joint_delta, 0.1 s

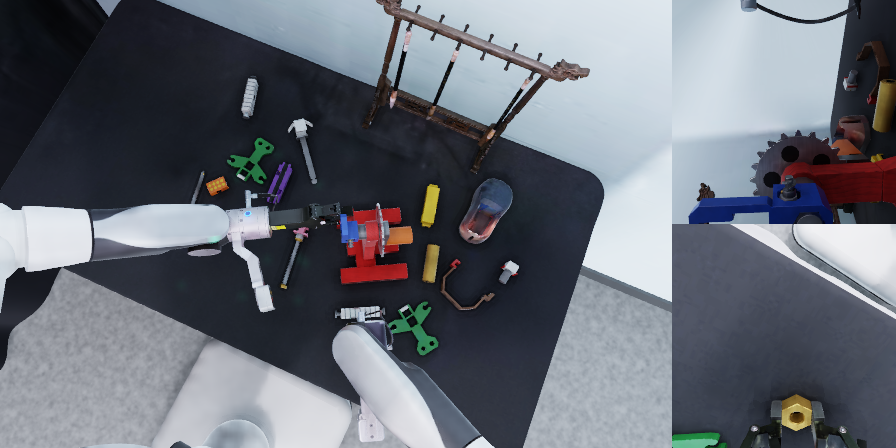R joints 77 41 -106 -101 -46 -51 53, 337 -142 17, -1 0 -100, -54 84 0, 23. L joints -64 36 106 -76 21 -5 34, 531 -1 166, 57 -82 -1, 1 1 -100, 23. Camera 321 -96 1029, 21 11 -97, 48 -88 0

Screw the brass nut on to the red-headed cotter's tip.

R514506503489521496512477 L500498501496501499499477
